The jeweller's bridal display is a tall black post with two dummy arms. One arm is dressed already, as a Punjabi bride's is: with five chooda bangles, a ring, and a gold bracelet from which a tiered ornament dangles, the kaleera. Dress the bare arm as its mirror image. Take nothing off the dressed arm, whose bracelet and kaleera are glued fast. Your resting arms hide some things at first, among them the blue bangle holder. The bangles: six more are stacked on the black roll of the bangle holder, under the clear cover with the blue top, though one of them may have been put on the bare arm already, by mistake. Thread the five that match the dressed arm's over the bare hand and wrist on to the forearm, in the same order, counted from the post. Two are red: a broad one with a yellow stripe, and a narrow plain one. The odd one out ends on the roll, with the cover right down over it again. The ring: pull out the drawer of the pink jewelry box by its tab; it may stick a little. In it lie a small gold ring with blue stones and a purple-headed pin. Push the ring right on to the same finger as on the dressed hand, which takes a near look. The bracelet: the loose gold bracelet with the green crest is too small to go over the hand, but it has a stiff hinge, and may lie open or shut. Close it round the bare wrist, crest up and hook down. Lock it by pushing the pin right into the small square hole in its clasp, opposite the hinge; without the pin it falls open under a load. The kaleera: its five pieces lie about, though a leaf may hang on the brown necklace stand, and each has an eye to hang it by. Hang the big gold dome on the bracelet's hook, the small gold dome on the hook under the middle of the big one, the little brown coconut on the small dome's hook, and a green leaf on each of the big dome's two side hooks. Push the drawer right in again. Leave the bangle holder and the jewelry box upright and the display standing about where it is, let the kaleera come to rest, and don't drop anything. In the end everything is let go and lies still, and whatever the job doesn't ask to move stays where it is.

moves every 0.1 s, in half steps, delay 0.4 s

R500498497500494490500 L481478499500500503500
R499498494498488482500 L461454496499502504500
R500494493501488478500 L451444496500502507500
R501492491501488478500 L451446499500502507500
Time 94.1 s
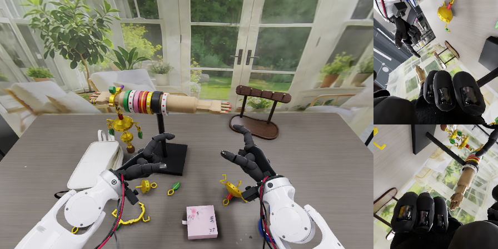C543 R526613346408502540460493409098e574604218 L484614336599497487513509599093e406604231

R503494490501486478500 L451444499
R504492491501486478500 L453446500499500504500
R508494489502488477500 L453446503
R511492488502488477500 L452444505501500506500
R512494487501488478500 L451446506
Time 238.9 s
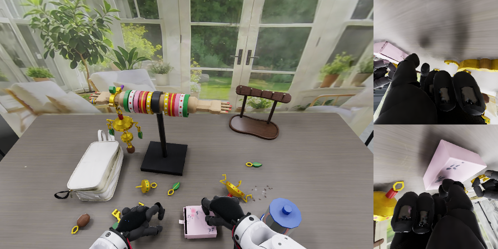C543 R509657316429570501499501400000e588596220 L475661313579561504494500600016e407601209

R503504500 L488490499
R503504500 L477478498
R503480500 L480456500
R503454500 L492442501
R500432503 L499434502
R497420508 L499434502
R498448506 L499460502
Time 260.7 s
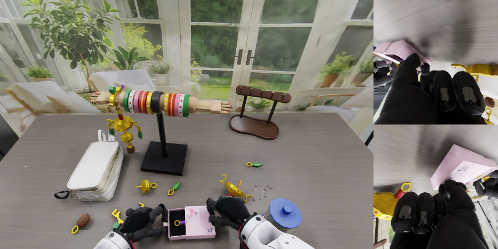C543 R512657316428570501499500400000e591595220 L478662312581559502496501600013e407602210

R509506501 L492482501
R509506501 L478472499
R509482501 L478454504
R509456501 L488440503
R505434504 L496430505
R496420509506500502500 L495432504
R497446508506500502500 L495458504
R495472506 L496482502
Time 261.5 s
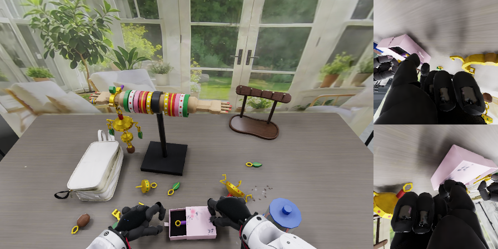C543 R514656316429571500498498400000e591594220 L477656311581559502496501600014e405600208

R498488506 L496496502
R497488508 L496496502
R497488508 L495496504
R497488508 L495496504
R498490506 L498498503
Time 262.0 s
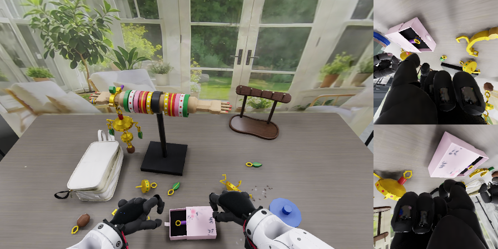C543 R514647315430571500498499400000e595590219 L477646312581559502496501600014e402598207

R498492506
R498494503
hold
hold
hold
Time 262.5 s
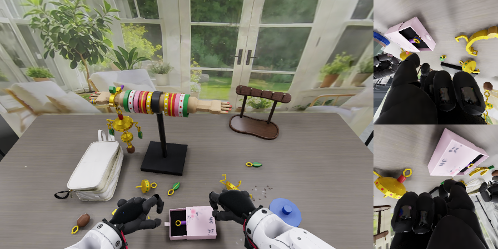C543 R514646316429571501498500400000e595590220 L476646312581559503496501600014e402598207

hold
R472508494500490493522 L472500502
R444514489502480484522 L443500501
R440512491503480485513 L438504500
R439508493502480487500 L442504498
R440508491503480485500 L444502499
R440504491504482488500 L446504500
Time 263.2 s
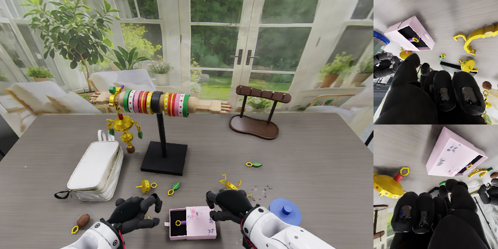C543 R509647315433575497505500400017e594592222 L471645312581558503496500600014e400596206

R461504492501488491500 L464504499
R472508494500490493500 L485504497
R475514497501490491500 L497502498
R475516497500490493500
R481514496501492496500
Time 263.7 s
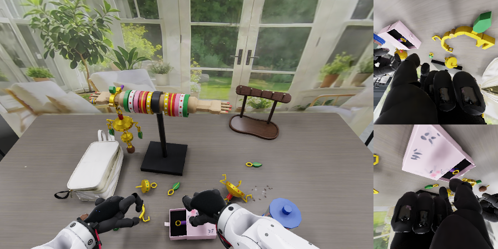C543 R497649313442581490519501402019e589596229 L460645313581558503496500600014e394592205

R485510497501494496500
R486510495501494496500
R487510498501494496500
R487510498501494496500
R487508498501494496500
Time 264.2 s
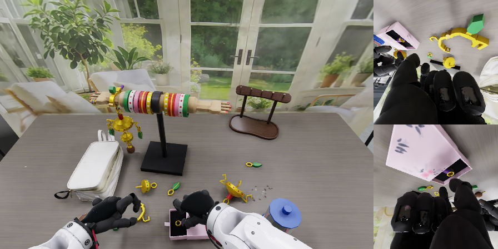C543 R491652312448584486527500404019e586598233 L458646313581559503496500600014e393591205

R492506497
R498504499
hold
hold
hold
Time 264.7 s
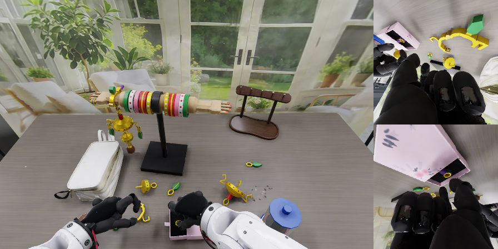C543 R488653312451586484531500405019e584599235 L458646312581559503496500600014e393591205

R497510498
R495518496
R495522496
R497522498
R500520497
R500518497
R500518497
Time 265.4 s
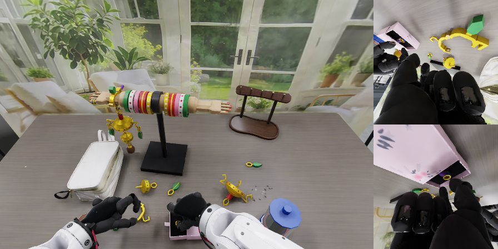C543 R487656312452586485531500405019e583600235 L458646312581559503496500600014e393591205

R500518497
R500516497
R500510497500500500495
R500504497500500500495
R500502497500500500495
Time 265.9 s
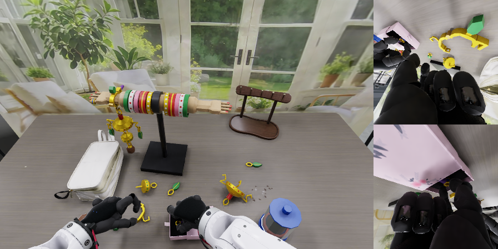C543 R487660312452586485531500405019e582600235 L458646312581559503496500600014e393591205

R500502497498500499495
R500502497498500499495
R500502497500500500495
R501502498500500500495
R501502498500500500507
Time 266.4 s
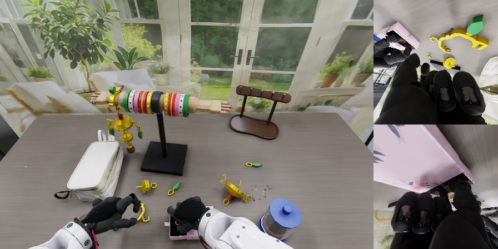C543 R487661312452586485531500405017e581601235 L458646312581559503496500600014e393591205

hold
hold
hold
L526472519507498493500
L552444537514498488500
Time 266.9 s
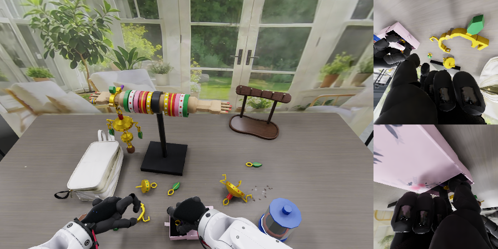C543 R487661311452586485531501405017e581601235 L458646312581559503496500600014e394592206

L571424549517498483500
L570422550517496483500
L570424550517496483500
L570422550517496483500
L568422549516496485500
L568422549517496483500
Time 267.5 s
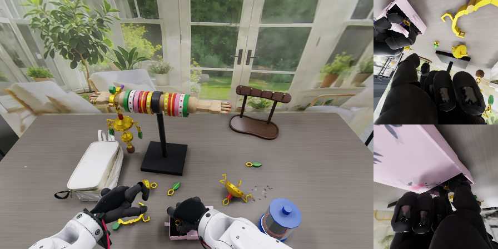C543 R487661311452586485531501405016e581601235 L469634320586551510494492599014e399597209

L570422550517496483500
L568424549516496482500
L568422549516498482500
L568424549516496485500
L568424549516496485500
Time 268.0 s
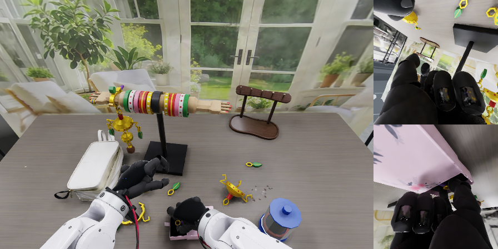C543 R487661311452586485531501405016e581601235 L485617332591537519488480597014e411604217

L569424548517498483500
L568424549517496483500
L568424549516496485500
L569424548516498485500
L568424549516496485500
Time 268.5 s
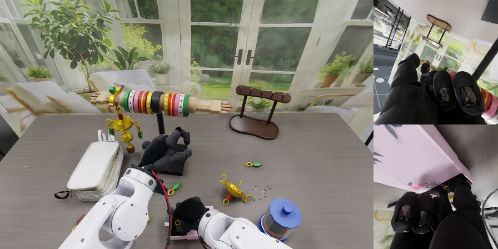C543 R487661311452586485531501405016e581601235 L500601343594522525482470594014e424609228

L569424548515496483500
L569424548515498483500
L543452529510498490500
L519480508
L504498501
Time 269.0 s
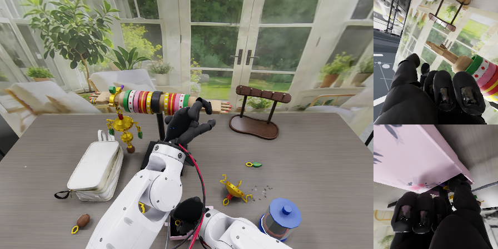C543 R487661311452586485531501405016e581601235 L517582356595504531473460588014e440609242

L503496500
L503496500
L503494500
L503496500
hold
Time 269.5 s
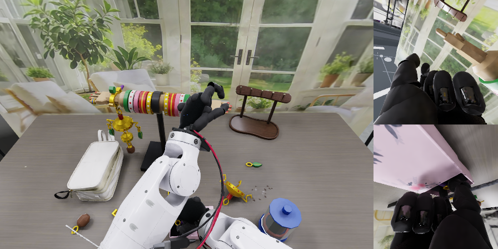C543 R487661311452586485531501405016e581601235 L522576360595499532471458586014e447607249

hold
hold
R500476500
R500450500
R495428504
R489420505
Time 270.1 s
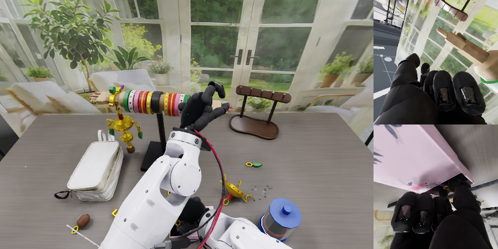C543 R487661311452586485531501405016e582600235 L523576360595498532471458586014e447607249

R506432482
R519444460
R518468461
R517470463
R518466461
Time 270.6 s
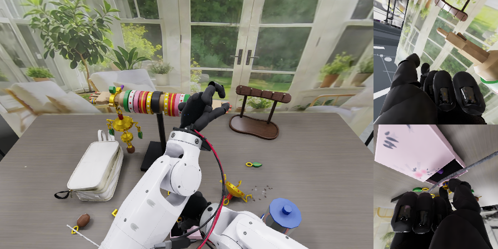C543 R489651310453587484531499405016e585598234 L523576360595498532471458586014e447607249

R518468458
R508476476
R503478482
R505476484
R504478481
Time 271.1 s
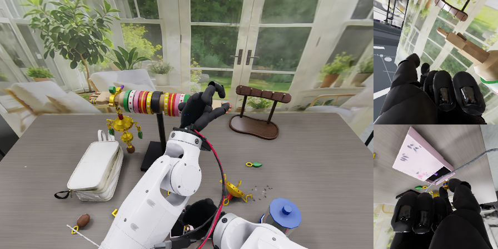C543 R496644300453587484531500405016e594591228 L523576360595498532471458586014e447607249

R503480485
R501482488
R500482490
R498482489
R498482489
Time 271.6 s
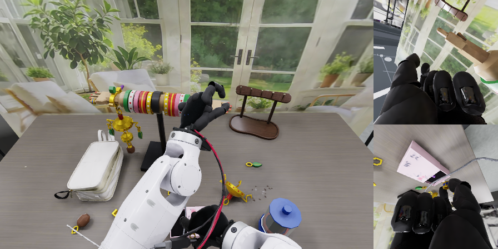C543 R499642295453587484531499405016e599587225 L523576360595498532471458586014e447607249

R499482492
R495486496
R493488500
R492488501
R492488501
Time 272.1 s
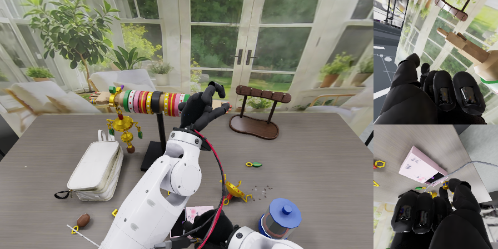C543 R500640292453587484531499405016e601585223 L523576360595498532471458586014e447607249

R492488501
R492488501
R493492503
R496494502
R499496502
hold
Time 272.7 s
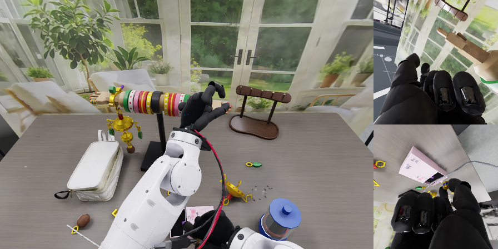C543 R500639292453587484531500405016e601584223 L523576360595498532471458586014e447607249

hold
R499500502e499500502
R499498504499502502500e500500503
R500498507496504505500e499500504
R499496512494506508500e500500507
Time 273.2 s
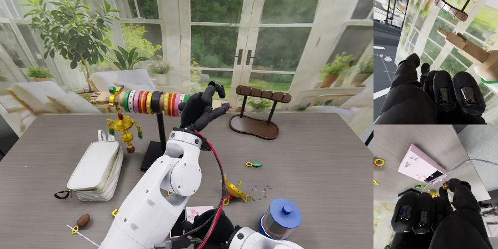C543 R500638292452586485531501405016e601584223 L523576360595498532471458586014e447607249

R502496518493508510500e499502509
R501492526493510510500e499502512
R502490531492514511500e498502513
R501486536491516516500e499502514
R503486540490516517500e499500514
R507484545490518517500e500500517
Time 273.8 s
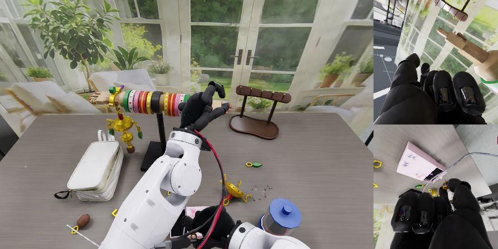C543 R499637295445582483527498404016e601584225 L523576360595498532471458586014e447607249

R510482551489522519500e500500520
R512480555486522519500e499500522
R514478559485524521500e499500522
R516474566486526522500e498500523
R520474568486528522500e500498524
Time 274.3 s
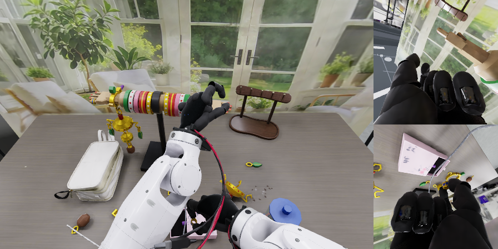C543 R499633303431571484513490401016e601584228 L523576360595498532471458586014e447607249

R524472572485530524500e500496524
R527472572485530524500e500496524
R532472572484530523500e500496524
R533470573482530524500e498496526
R537468576482532524500e498494526
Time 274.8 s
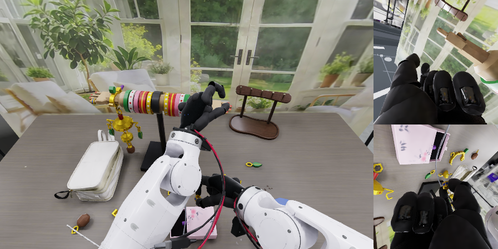C543 R504627320414550494491474404016e601584234 L523576360595498532471458586014e447607249

R541468574482532524500e498494526
R540468571482532524500e498492526
R541470566480530525500e498492526
R540470564480528525500e498490526
R541468562481530523500e498490526
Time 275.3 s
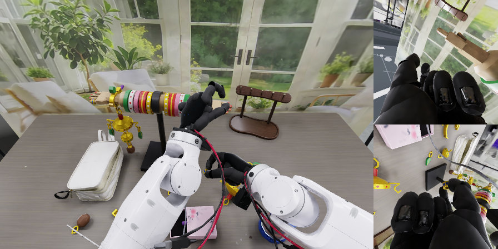C543 R512620337405530512474454415016e601582240 L523576360595498532471458586014e447607249

R539470558481528523500e498490526
R534470552481524523500e500490524
R535470547481524523500e500488524
R531468542481522523500e499488522
R527468537481520523500e499488522
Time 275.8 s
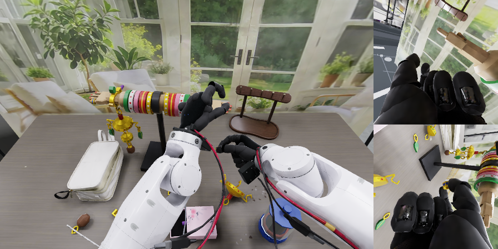C543 R521613350406514531467434432016e601580246 L523576360595498532471458586014e447607249

R524468535482518522500e499488522
R522470531482514522500e498488520
R518470526483512520500e499490519
R517470525484512518500e499490519
R510468520484510518500e498490516
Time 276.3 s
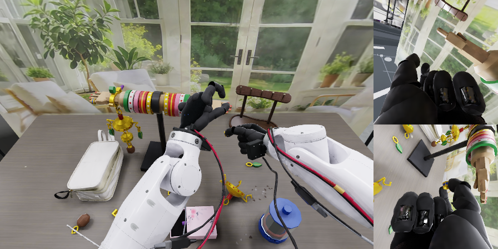C543 R528607360412502548473416453016e601577251 L523576360595498532471458586014e447607249

R510470517485508517500e498490516
R508472516488506516500e501490513
R506474512491506513500e499492512
R506478509492504511500e500492510
R503480507493502510500e499494509
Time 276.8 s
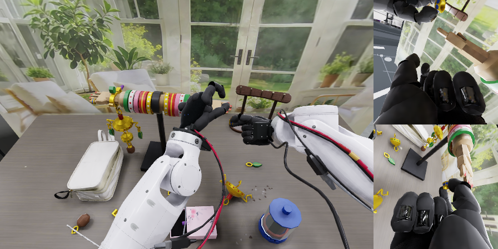C543 R531599365418495557486405471016e601574255 L523576360595498532471458586014e447607249

R504486508494502508500e500494507
R503488507495502506500e499496504
R500494503e499498504
Re499500502
hold
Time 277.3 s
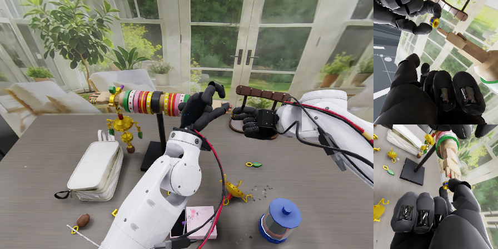C543 R532594367420491560495403478016e601573257 L523576360595498532471458586014e447607249

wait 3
R498500496500502500500
R497500490
R491502491
R491502499
R489502502e503490507
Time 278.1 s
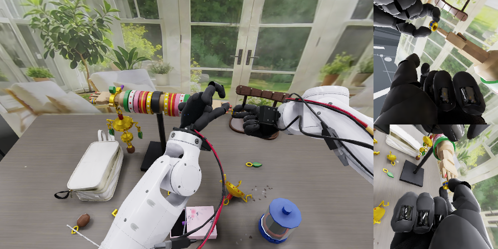C543 R532593368421490561497402480016e601572258 L523576360595498532471458586014e447607249

R492500501e505488504
hold
hold
hold
hold
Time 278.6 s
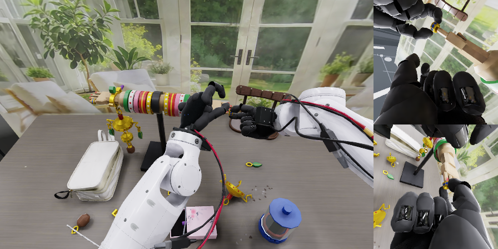C543 R530593367421490561497402480016e601572258 L523576360595498532471458586014e447607249

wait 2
R498500499500502500500
R496500499
R487500498
R483502500
R477500501
R479498502
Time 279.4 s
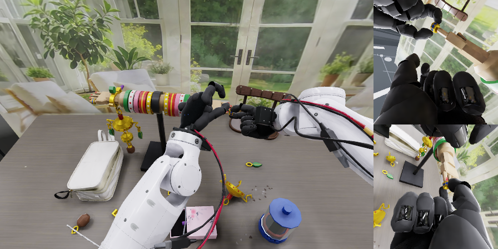C543 R530593367422490562496402480016e601571259 L523576360595498532471458586014e447607249

R484500501e500492507
R486500502e500492507
R486500502
R489500502
R492498501
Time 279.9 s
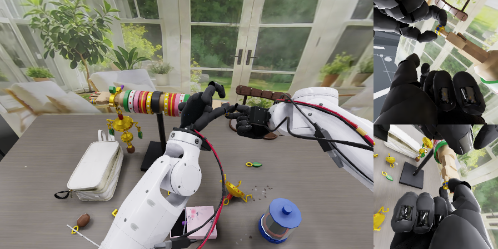C543 R526593367422490562497402480016e600572260 L523576360595498532471458586014e447607249

hold
hold
hold
hold
R497500500
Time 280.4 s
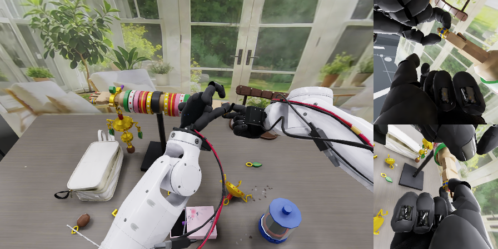C543 R525593368422490562496402480016e599571261 L523576360595498532471458586014e447607249

R496500499
R497500500500502500514
R498500499500502500512
R497500498500500500505
hold
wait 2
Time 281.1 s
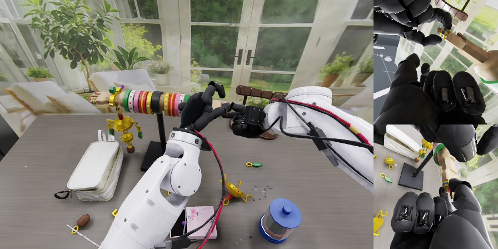C543 R524593368422490562496402480021e600572261 L523576360595498532471458586014e447607249

R508504481
R515506469
R520508465
R512504479
R512504484
R512502484
R512504484
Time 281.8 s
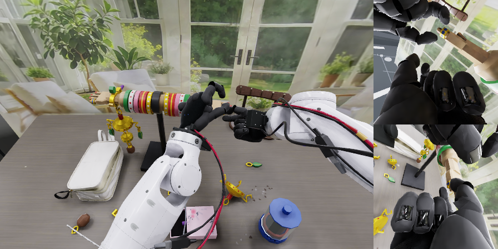C543 R526594363422490562496402480021e602571258 L523576360595498532471458586014e447607249

R508502486
R509502487
R509500487
R509502487
R507500490
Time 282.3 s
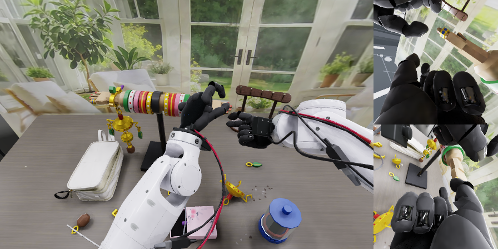C543 R528595359422490562496402480021e605570254 L523576360595498532471458586014e447607249

R505500496
hold
hold
hold
L478518489501502513500
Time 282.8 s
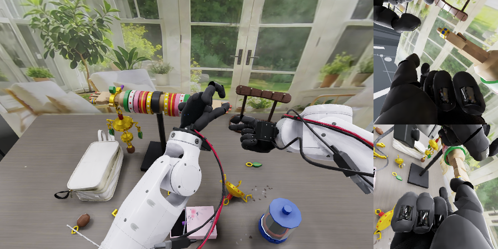C543 R529595356422491562496402480021e606568251 L523576360595498532471458586014e446607248

L458538477500504524500
L453542476500504524500
L453540476500504524500
L450542474500504527500
L452542478498504526500
L453542476497504525500
L450542474498504526500
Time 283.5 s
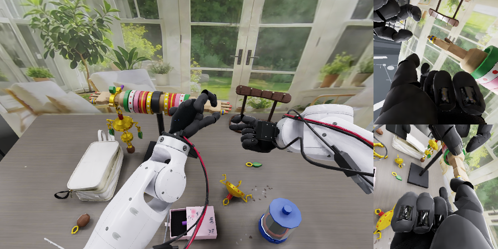C543 R529595357422490562496402480021e607568251 L516582356595512529479454586014e437608245

L452540475500504524500
L452540475500504524500
L448544473500504527500
L450542476498504526500
L452542475498504526519
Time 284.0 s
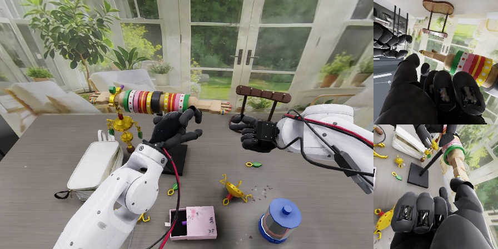C543 R529595357422490562496402480021e607568251 L505592350591533525493452588014e422608240

L448544473500504527519
L450544474498504526510
L450542474498504526500
L447542471498504526500
L448542473498504526500
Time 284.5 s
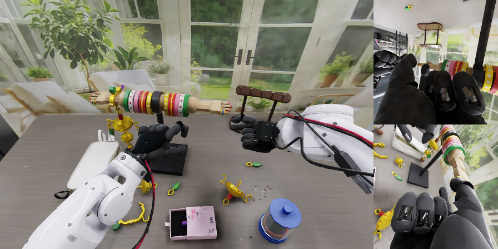C543 R529595357422490562496402480021e607568251 L492604343581554522508453588030e407604235

L448544473498504526500
L448544473498506526500
L448544473498504526500
L448542473498504526500
L448544470497504528500
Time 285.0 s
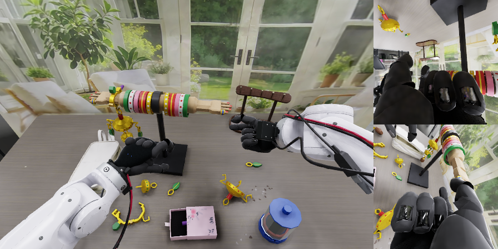C543 R529595357422490562496402480021e607568251 L480613337569570519520456588031e396598230

L448544473498504526500
L450544474498504526500
L449544471497506528500
L453540473497506525500
L451542472498504526500
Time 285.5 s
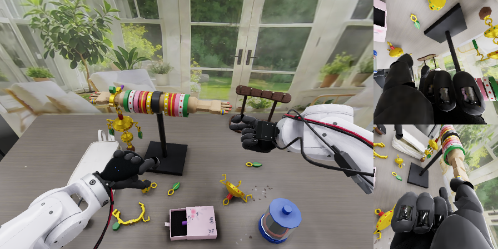C543 R529595357422490562496402480021e607568251 L467625330551585516533464587031e386589226

L449546471499504529500
L456542473497504525500
L456542476497504525500
L453548473499506529500
L460542476498504523500
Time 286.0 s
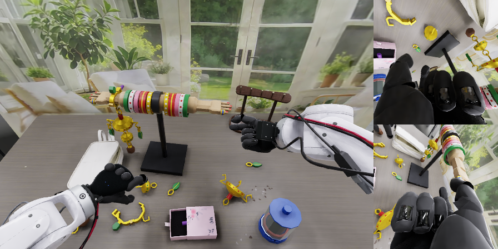C543 R529595357422490562496402480021e607568251 L455635324530594513544474586031e379582224

L465540477498504523500
L465538480497504525500
L468536479496504522500
L478524486498502516500
L484522488498502513500
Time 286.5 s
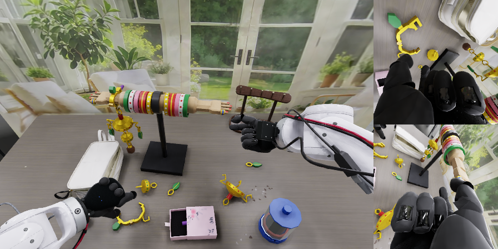C543 R529595357422490562496402480021e607568251 L445645319510599512552485584031e375576223

L485520489499502512500
L486518492499502512500
L487516493499502512500
L489514495499502509500
L491512496500502507500
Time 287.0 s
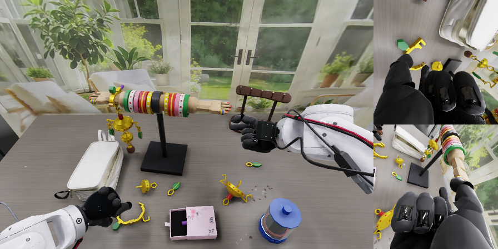C543 R529595357422490562496402480021e607568251 L440651315497599510555493583031e375575223

L491512496499500509500
L492512494499500509500
L497506498
hold
hold
